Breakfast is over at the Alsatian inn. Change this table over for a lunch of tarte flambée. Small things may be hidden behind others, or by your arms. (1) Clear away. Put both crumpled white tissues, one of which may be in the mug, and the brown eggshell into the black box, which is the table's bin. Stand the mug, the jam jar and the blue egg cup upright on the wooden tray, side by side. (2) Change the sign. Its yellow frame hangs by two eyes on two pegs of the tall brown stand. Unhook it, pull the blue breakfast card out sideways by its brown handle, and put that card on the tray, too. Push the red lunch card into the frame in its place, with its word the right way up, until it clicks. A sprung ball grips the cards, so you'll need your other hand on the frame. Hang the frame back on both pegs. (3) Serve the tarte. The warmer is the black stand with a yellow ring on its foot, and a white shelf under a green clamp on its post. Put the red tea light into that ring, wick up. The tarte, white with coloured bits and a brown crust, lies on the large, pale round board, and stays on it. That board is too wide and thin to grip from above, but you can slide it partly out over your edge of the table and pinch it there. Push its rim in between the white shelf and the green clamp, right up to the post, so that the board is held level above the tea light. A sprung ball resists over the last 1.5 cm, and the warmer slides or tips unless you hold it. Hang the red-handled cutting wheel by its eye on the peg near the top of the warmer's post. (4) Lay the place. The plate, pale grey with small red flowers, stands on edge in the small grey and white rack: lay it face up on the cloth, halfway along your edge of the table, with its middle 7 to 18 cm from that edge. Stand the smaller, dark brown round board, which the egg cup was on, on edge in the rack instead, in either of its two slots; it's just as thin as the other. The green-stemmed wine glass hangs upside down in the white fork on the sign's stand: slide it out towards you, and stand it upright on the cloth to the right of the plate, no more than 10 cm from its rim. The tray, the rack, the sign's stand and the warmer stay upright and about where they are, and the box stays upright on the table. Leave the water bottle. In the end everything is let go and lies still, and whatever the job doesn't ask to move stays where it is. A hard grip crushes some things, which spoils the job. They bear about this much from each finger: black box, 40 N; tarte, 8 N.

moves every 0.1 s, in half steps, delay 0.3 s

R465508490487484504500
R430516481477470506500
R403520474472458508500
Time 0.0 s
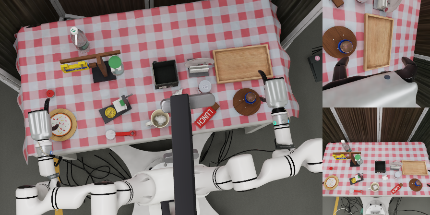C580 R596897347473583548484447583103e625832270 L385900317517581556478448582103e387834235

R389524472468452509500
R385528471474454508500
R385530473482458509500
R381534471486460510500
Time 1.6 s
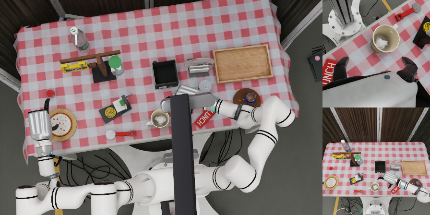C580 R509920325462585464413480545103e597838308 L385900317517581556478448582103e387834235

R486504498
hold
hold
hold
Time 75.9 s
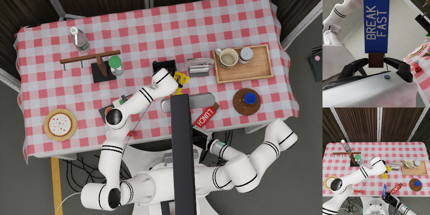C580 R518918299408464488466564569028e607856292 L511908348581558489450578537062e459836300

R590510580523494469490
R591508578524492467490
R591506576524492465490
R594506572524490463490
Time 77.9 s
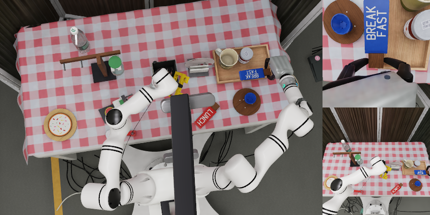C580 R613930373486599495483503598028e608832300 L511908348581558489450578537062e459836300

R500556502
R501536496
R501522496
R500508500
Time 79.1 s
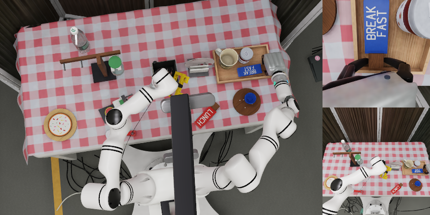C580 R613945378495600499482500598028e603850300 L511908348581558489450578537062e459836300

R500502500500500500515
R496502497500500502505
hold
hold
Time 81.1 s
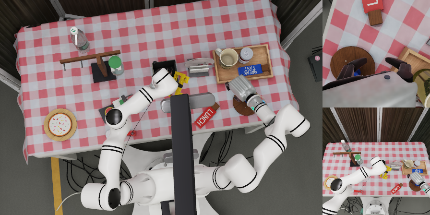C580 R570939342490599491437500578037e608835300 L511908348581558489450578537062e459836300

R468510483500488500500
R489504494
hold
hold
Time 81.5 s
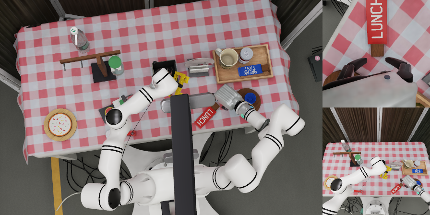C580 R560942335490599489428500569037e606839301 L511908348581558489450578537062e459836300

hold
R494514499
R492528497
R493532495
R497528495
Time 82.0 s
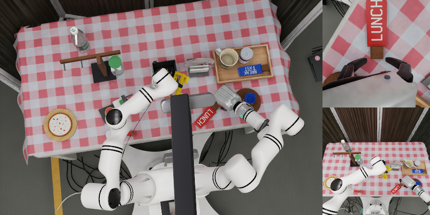C580 R559943335490599489427500568037e606840301 L511908348581558489450578537062e459836300

R498522498
R498516498
R498508498
hold
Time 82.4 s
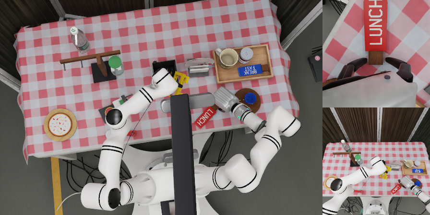C580 R558949334490599489427500568037e604845301 L511908348581558489450578537062e459836300

hold
hold
R500502500500498500460
R500500500498498500460
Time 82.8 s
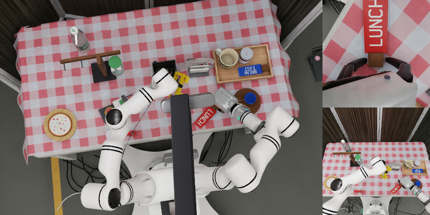C580 R558950334490599489427500568037e604846300 L511908348581558489450578537062e459836300

R500500500500500500476
R500500500500500500476
R502500500500500500476
hold
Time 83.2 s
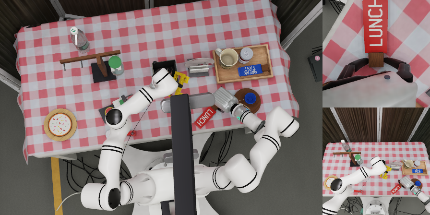C580 R557950334490599489427500568029e604846300 L511908348581558489450578537062e459836300

hold
R498466500497500504490
R496434497495502505490
R488414486485510520490
R476412472472518536490
R473430467468518537490
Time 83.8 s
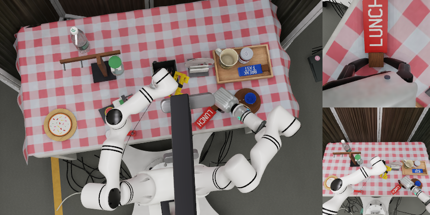C580 R557944333488598487427500568029e605842301 L511908348581558489450578537062e459836300

R471448469468518537490
R469466469468516537490
R467480468467516539490
R464494470465516539490
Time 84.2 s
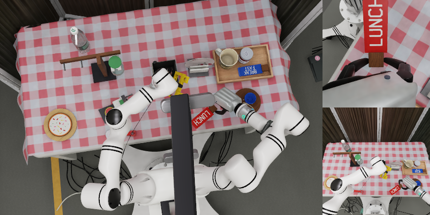C580 R552930327462587470437499577029e608833300 L511908348581558489450578537062e459836300

R460500469465516539490
R460504469465516539490
R460508469463516539490
R458510471464516537490
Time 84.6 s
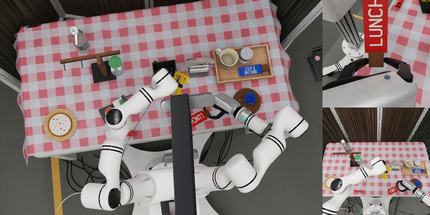C580 R544926321434562457447503585029e608838299 L511908348581558489450578537062e459836300

R456510471463516539490
R452506470461516538490
R450506472462516534490
R446500473460514534490
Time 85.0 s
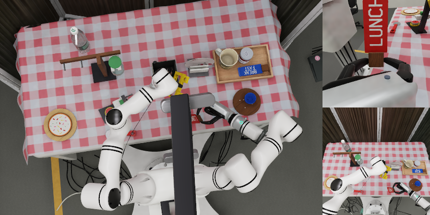C580 R536927315415527454456514589029e607850296 L511908348581558489450578537062e459836300

R443498475456514533490
R439494474455514529490
R437492476453512529490
R433486477451510528490
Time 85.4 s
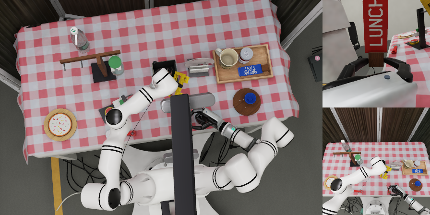C580 R526928310408490462461531587029e603860293 L511908348581558489450578537062e459836300

R431484479451508525490
R433480479449508524490
R436482482447508524490
R444486483449508524490
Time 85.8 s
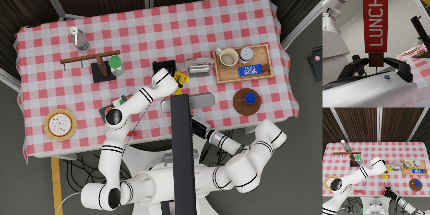C580 R514926305410461479460552576029e598866292 L511908348581558489450578537062e459836300

R450488486451508525490
R463494490456510521490
R475498494460510520490
R481496505471508516490
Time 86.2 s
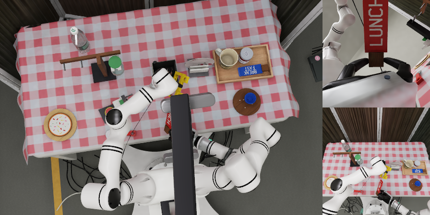C580 R502923302418442505454570555029e594868293 L511908348581558489450578537062e459836300

R484492514482504509490
R490492513491502505490
R495496503
hold
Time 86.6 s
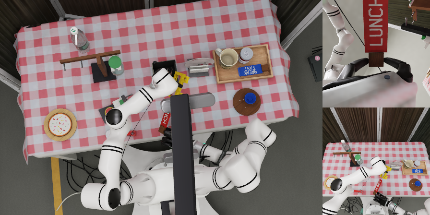C580 R497922303428436527447576538029e591871293 L511908348581558489450578537062e459836300

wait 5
R503502505
R506502511502502500490
R508500515
R505498517
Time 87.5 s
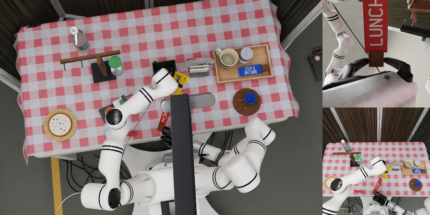C580 R496921304428436528447576537029e590870294 L511908348581558489450578537062e459836300

R506496515
R506496513
R504496511
R503496509
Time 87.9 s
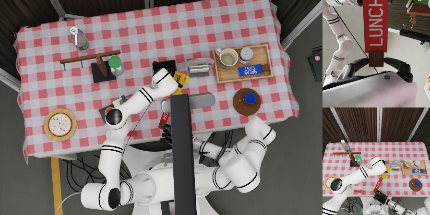C580 R498921307429436528447576538029e590869295 L511908348581558489450578537062e459836300

R501498504
hold
hold
hold
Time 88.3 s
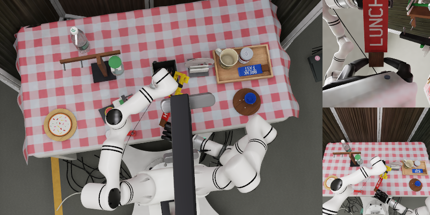C580 R498921309428436528447576539029e591868296 L511908348581558489450578537062e459836300

R504498513
R508496524
R514492539
R517488547
R519486556
R519486556
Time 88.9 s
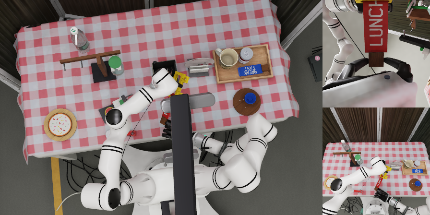C580 R499920312429436528447576538029e591866298 L511908348581558489450578537062e459836300

R516488549
R516490541
R511492532
R510494526
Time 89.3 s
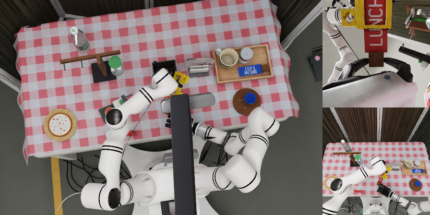C580 R503917324429436528447576538029e591859303 L511908348581558489450578537062e459836300

R507496519
R507496517
R507496519
R507496519
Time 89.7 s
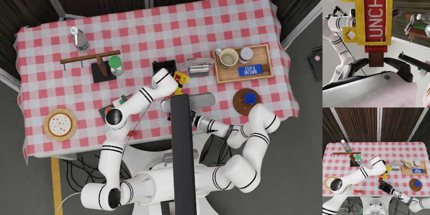C580 R505915328429436528447576538029e591856305 L511908348581558489450578537062e459836300

R506498513
R504498511
R504498511
R504500511
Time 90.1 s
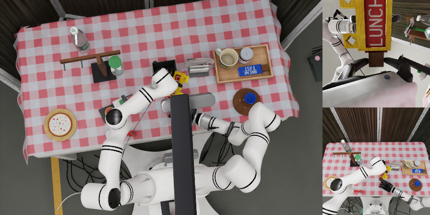C580 R506915331428436527446576538029e591855306 L511908349581558489450578537062e459835300

R505500509
R505500509 L501502496
R505500509 L501502496
R505500509 L501502496
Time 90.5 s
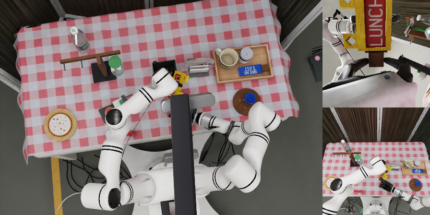C580 R506915331428436527446576538029e591854306 L511908349581558490450578538062e459835300

R503500507 L501502496
R503500507 L501502496
R503500505500500500520 L501502496
R501500504500500500520 L501502496
R503500505500502500515 L501502496
R500500498500500500505
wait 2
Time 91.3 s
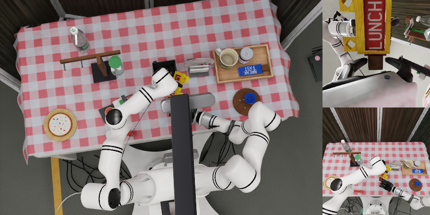C580 R506915332428436527447576538037e591854306 L511908348581557489450578537062e459835300

R528520490505500497500
R557540483509500493500
R563532488530502479500 L476484498499484494490
R552504494548502467500 L454468495496468487490
R550488506550506466500 L426454492494456485490
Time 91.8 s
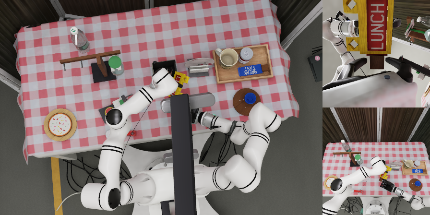C580 R512918331427437525449575541037e593855304 L511908348581557489450578537062e456836300

R547486508550506466500 L420448491493448481490
R549482510548506465500 L414448494495448483490
R553480513549506463500 L411450500496446485490
R558480518549506461500 L411456510500446488490
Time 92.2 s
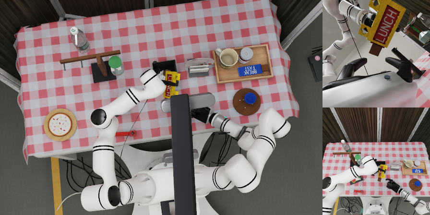C580 R521918330413450504465566566037e600854300 L502902347587549510450584521062e444837300

R560480518547504461500 L410460516504444490490
R566478521547504459500 L410466520505444493490
R569478523547504459500 L407472521507446495490
R575478522545504459500 L396484516511446492490
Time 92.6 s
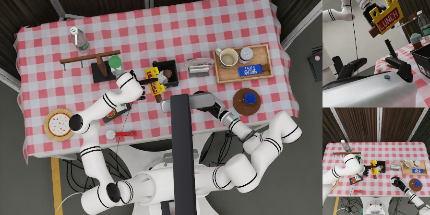C580 R531915332403479492483544588037e608848295 L485892348580540545455589500062e428837296

R578478521546504457500 L387492508514448488490
R584474520548504455500 L381508495517454484490
R590472519546504457500 L385516487521460483490
R598472518546506455500 L383528483519460481490
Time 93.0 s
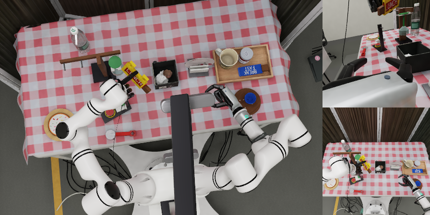C580 R545911336401515492494513599037e614842291 L465887352557531576464593489062e416840289

R601472516544508452500 L389534484520460479490
R597472516541510450500 L390542490517456481490
R592472519537512447500 L393548497515454480490
R586474520533514447500 L398552506513452482490
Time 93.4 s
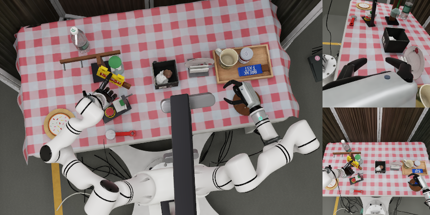C580 R564905340412548505495480598037e619837285 L441891350535513593479598494062e403852271

R580478519529518446500 L399556510511450482490
R568480517524518451500 L414552518510458485490
R559482514521516459500 L425550522508462487490
R549486512518512466500 L454536535506478491490
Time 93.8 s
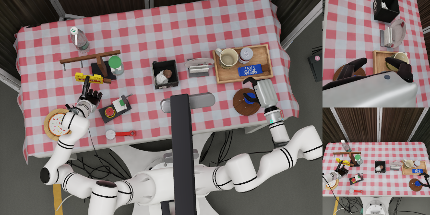C580 R583901344440575529490457590037e622833280 L419900351503500600493600500062e401863254

R541490511513510472500 L477526545503492496490
R521494506507506485500 L493508531
R506498501 L498500510
hold
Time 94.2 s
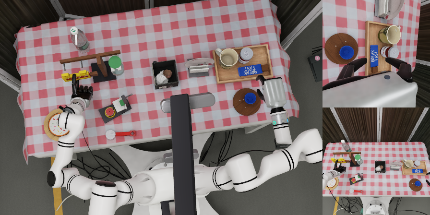C580 R596897347471584547483448584037e623831278 L406910358481496598500600504062e405869252

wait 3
L499504504
L499506508498500500490
L498504512
L497500516
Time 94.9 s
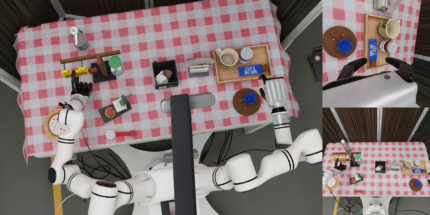C580 R596897348473584548484447583037e623831277 L405910360480495598500600505062e406869255

L495498517
L497498518
L497498516
L495498515
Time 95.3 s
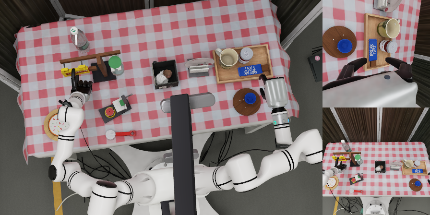C580 R597897348473584548484447583037e623831277 L405911362480497598500600504062e406868257

L496500512
L497502506
L500504502
L500504500
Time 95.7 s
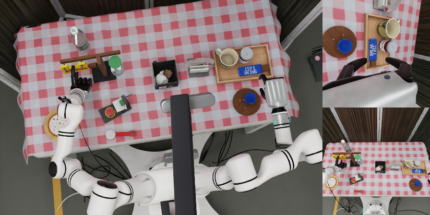C580 R597897348473584548484447583037e623831277 L405911365481497598500600504062e407867260

hold
hold
hold
hold
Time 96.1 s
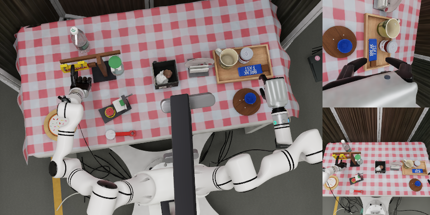C580 R597897348473584548484447583037e623831277 L404912366480496598500600504062e407867260

L500502500500500500525
L500502500500500500525
L500502500500500500517
L500502498500500500506
hold
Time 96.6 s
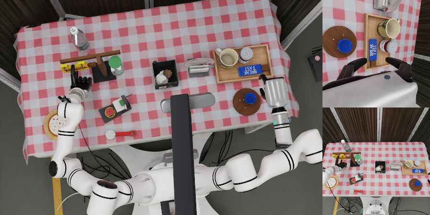C580 R597897348473584548484447583037e623831277 L404912366480496598500600504067e407867260

hold
hold
L505500483
L507500467
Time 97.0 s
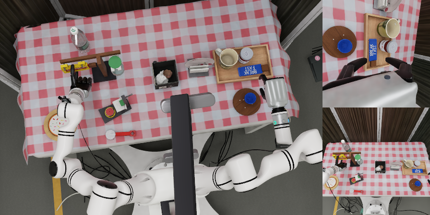C580 R597897348473584548484447583037e623831277 L404912366480496598500600504074e407868259

L509506447
L510504437
L507504459
L502502488
L500500500
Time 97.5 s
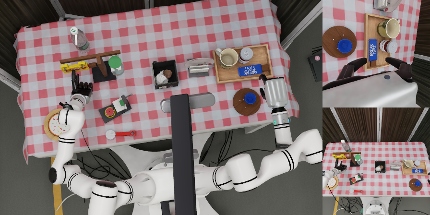C580 R597897348473584548484447583037e623831277 L406912356481496598500600504074e406870254

hold
hold
L504512488499510516460
L507522479499522532460
L513532468497530544483
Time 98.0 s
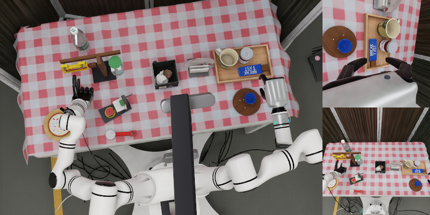C580 R597897348473584548484447583037e623831277 L407912355481496598500600504074e406871249

L516534464498534550500
L523532461498538550500
L525524459498542550500
L529516456496544548500
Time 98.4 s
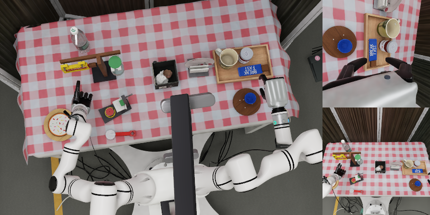C580 R597897348473584548484447583037e623831277 L408917350499494600475597505038e406872245

L527512456495544546500
L529508456495546546500
L529506456495548546500
L529506456493548545500e469462481
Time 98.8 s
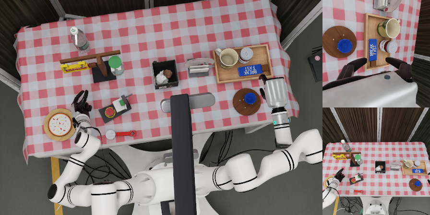C580 R597897348473584548484447583037e623831277 L415922342531502595446583516038e405871236

L529504456493546545500
L533502457495548546500
L533504457495548544500
L536504455497546546500
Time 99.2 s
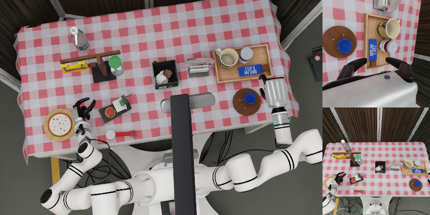C580 R597897348473584548484447583037e623831277 L422923333558521579430563535038e401866231

L538504455499546546500
L542506456501546547500
L542506456502544547500
L546506457507544546500
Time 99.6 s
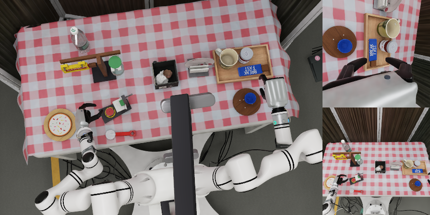C580 R597897348473584548484447583037e623831277 L431924323571548551430537562038e398861228

L547508459509544546500
L549512459509542546500e506510499
L547516461511542546500
L543526462506542548500
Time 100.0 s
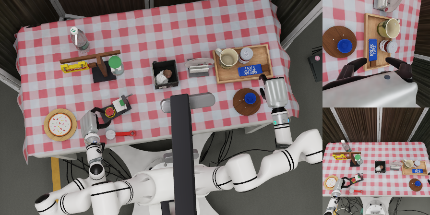C580 R597897348473584548484447583037e623831277 L440925314563571531447511584038e398861226

L539534462500542549500
L526546466491534545500
L513556472485526540500
L506554477485518530500
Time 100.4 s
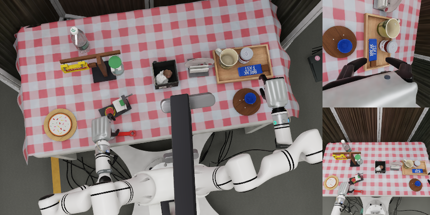C580 R597897348473584548484447583037e623831277 L448929307545587519471494596038e399863226

L503546482486514524500
L502526490492508515500
L502508498
hold
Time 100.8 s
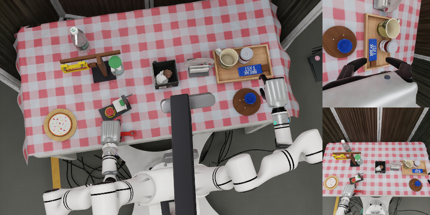C580 R597897348473584548484447583037e623831277 L450940301521598504491498600038e401866231

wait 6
L500516502
L499532504
L501534504
L504530503
